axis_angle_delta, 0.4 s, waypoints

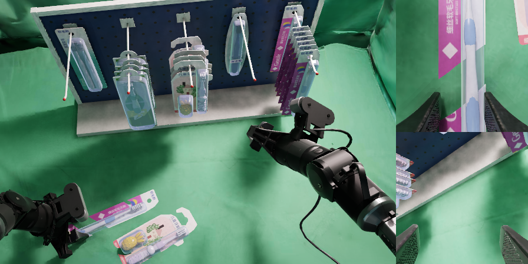R 374 -122 194, 63 32 -71, -18 -83 -53, 72. L 247 293 17, 15 -37 -92, -91 -40 1, 39. Camera -8 4 908, 49 2 -87, 0 -100 -2

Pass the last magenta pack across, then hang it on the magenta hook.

right position: -0.7 1.7 0.3; rotation: 0.39 0.86 -0.33 3.3; gripper: 7.2
left position: 0.0 -0.2 2.2; rotation: 0.64 -0.29 0.71 0.6; gripper: 2.8
